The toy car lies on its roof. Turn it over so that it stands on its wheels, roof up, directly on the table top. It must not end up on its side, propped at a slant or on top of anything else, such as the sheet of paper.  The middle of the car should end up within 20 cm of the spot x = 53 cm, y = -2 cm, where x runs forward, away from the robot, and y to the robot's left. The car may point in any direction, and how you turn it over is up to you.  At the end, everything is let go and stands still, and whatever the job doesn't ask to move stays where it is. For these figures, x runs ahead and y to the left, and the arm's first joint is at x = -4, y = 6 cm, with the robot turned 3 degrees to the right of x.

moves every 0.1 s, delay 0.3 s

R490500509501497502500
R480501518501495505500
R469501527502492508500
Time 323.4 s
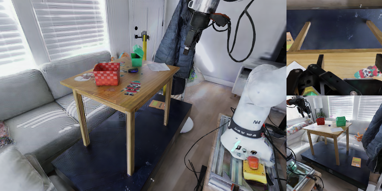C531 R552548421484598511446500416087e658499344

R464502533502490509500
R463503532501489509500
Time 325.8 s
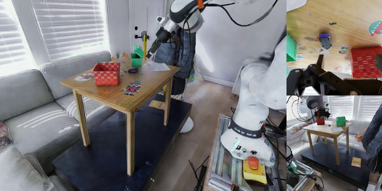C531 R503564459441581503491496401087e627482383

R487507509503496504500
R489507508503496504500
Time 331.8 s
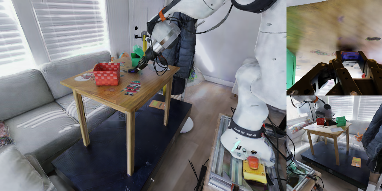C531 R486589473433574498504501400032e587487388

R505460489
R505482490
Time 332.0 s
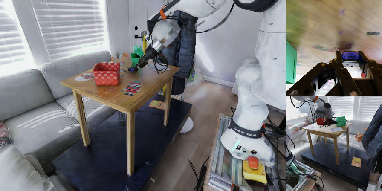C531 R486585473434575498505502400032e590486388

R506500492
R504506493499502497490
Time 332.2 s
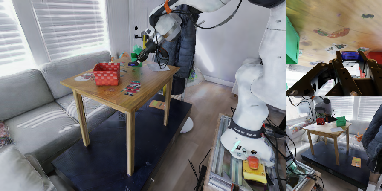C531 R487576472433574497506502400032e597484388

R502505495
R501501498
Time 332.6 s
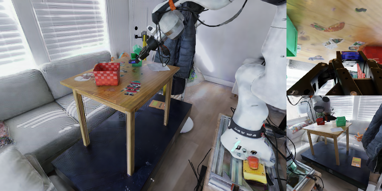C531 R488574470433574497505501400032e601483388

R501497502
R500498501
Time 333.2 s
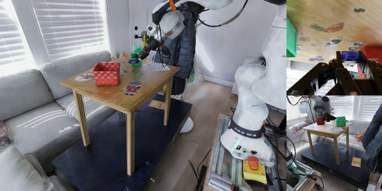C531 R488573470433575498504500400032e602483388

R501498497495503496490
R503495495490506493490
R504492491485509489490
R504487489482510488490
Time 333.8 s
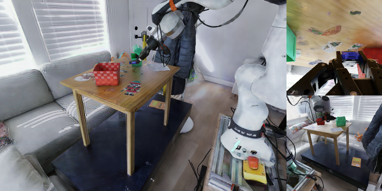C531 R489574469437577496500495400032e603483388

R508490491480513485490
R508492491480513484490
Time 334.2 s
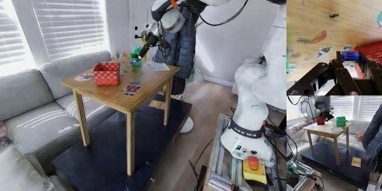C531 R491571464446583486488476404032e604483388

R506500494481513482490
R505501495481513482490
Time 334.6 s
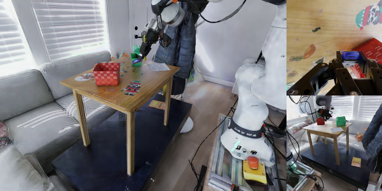C531 R494568458455585473473458413032e602483389

R501501493480514482490
R499501492480514483490
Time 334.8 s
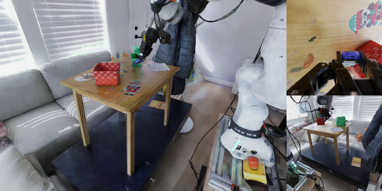C531 R496567456460586467464453420032e599483389

R498501491479514484490
R498501491479513484490
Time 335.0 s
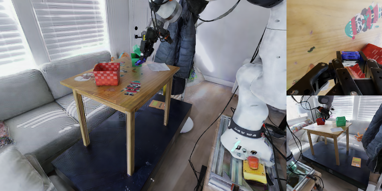C531 R498567454465586461455449427032e596484389

R497501491479513485490
R497501491479513485490
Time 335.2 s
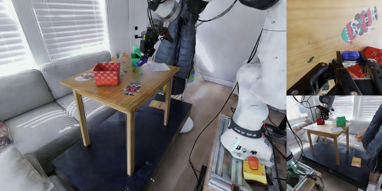C531 R500567451470584455446446435032e593485390

R496502490479513485490
R496502489479513485490
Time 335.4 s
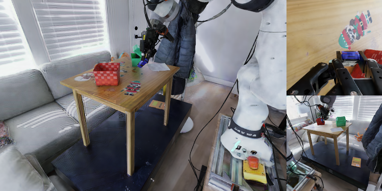C531 R501567449473581448438444445032e589486390

R496503489479513485490
R495504489478513485490
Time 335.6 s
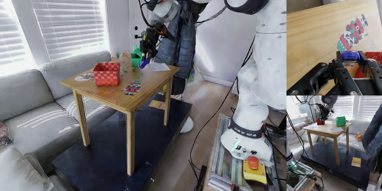C531 R502566447475578442431444455032e586488391

R495504488478513485490
R495505488477513485490
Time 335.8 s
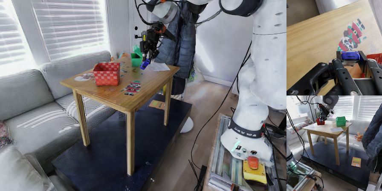C531 R504566445477573436424446465032e584489393

R495506488477514485490
R495507489477514485490
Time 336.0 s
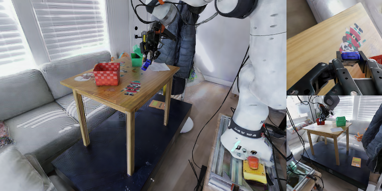C531 R505566442478568430418449475032e581491394

R495510490477514485490
R494511490477514486490
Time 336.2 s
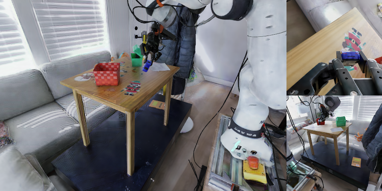C531 R506567440479563425413453486032e580492395

R494514492477514486490
R493516494476514486490
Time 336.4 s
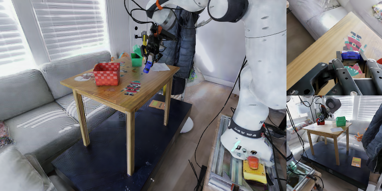C531 R506568438479557421409460496032e578493397

R493517496476514486490
R492518499475514487490
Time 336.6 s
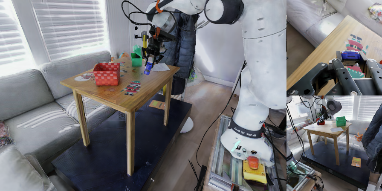C531 R507569437478551417406467505032e576495398

R492518501475515487490
R491518503475515487490
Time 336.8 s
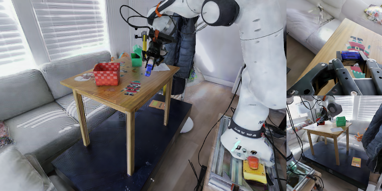C531 R507571435476544414404475514032e574497400

R493520507481512491490
R494522510486508495490
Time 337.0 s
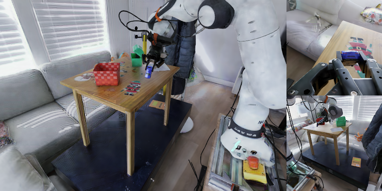C531 R507573435473537411404485523032e572499402

R496521514491505498490
R496520516494503500490
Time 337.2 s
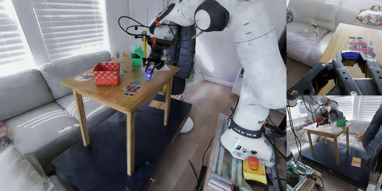C531 R507576435470530410405494530032e570501404

R497520520502503498490
R498523524509502496490
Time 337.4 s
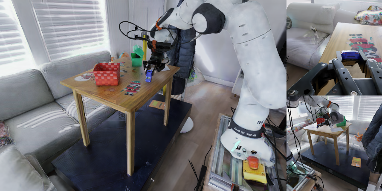C531 R507579436468527409406498533032e569503406

R499525527514501494490
R502526530518501493490
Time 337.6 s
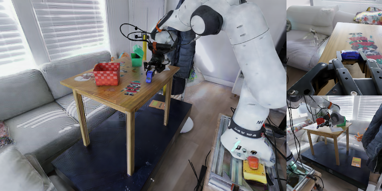C531 R508581437467525409406499534032e569504407

R501523525516501493490
R500518518514500495490
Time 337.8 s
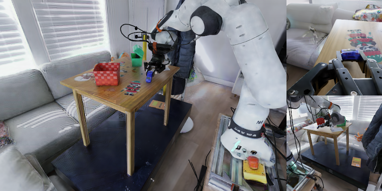C531 R508582439466529410406500535032e569505408

R499514511509500497490
R498511507505500498490
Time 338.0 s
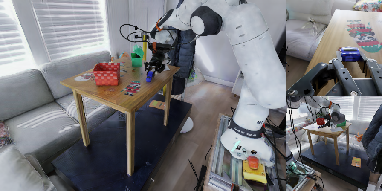C531 R509585443467537413406500535032e569504407

R498510505503501499490
R498510505
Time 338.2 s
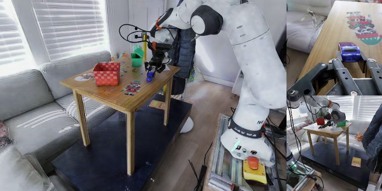C531 R510587445468543416406500535032e569504406

R498510505
R498509504
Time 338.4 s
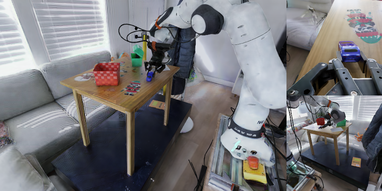C531 R510587446469545416406500535032e569503406

R498508503501501499521
R499507502500500499521
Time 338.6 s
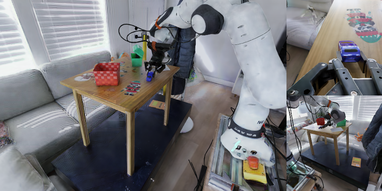C531 R510587446469546417406500535032e569503406

R499506501500500499521
R499504499499500500514
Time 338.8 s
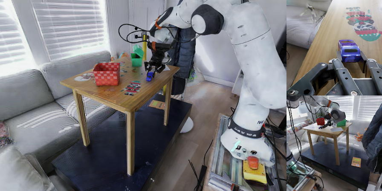C531 R509588447469547417406500535032e569503406

R499501499499500500506
R498499499
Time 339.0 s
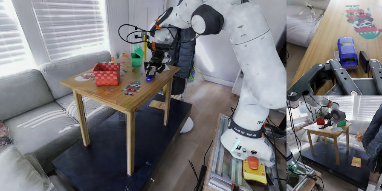C531 R509589447468547418407500536043e569504406

R498499499
R498499499
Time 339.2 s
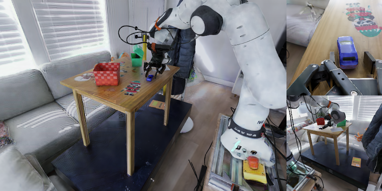C531 R510590447469548418407500536053e568504406

R498499499
R498499499
R498499499
R499499499
R500492503
R502485506
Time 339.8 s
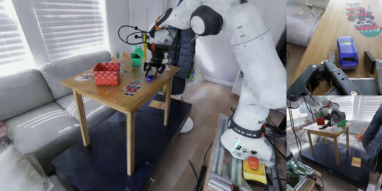C531 R509590447469547418407500536054e568504406

R505471514499500501534
R508457521499500500534
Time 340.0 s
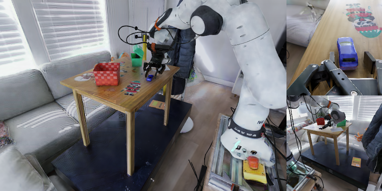C531 R509590447469547418406500535054e568504406

R512445529499500500531
R514438534500501500522
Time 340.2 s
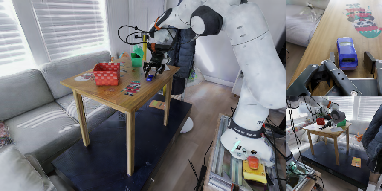C531 R509589447469547418406500535055e568504406

R513452526500500500513
R510467516500500499505
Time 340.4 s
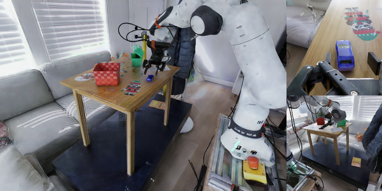C531 R509584449469547417406500535070e569504407

R507482506
R504491500
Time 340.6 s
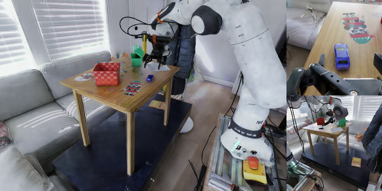C531 R511577454468546417407500536085e571504409

R504494499
R504494499
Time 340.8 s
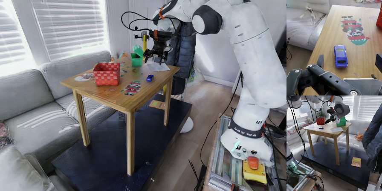C531 R512573457467547418407499536087e572504411

R505494500
R504495501
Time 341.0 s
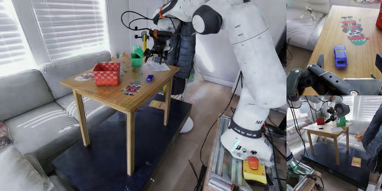C531 R512572457468546418407500536087e572504411

R503496501
R502497500
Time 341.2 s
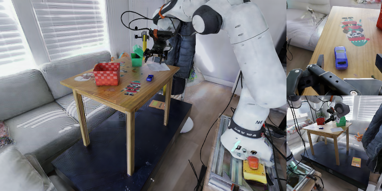C531 R512572457468546417407500536087e572504411

R501498499
hold
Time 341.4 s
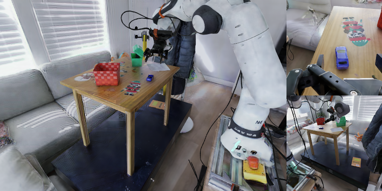C531 R513571457469547417407501536087e572504411

hold
hold
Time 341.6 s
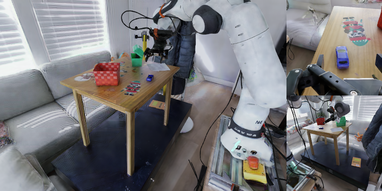C531 R513571457469547417407501535087e573504411

hold
hold
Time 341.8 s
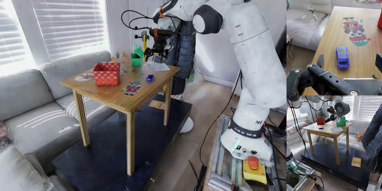C531 R513571457469547417406501535087e573504411

hold
hold
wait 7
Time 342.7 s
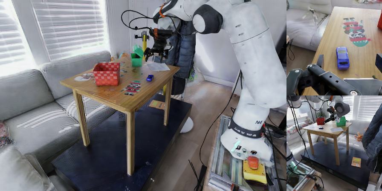C531 R513571457469546417406501535087e573503411

hold
hold
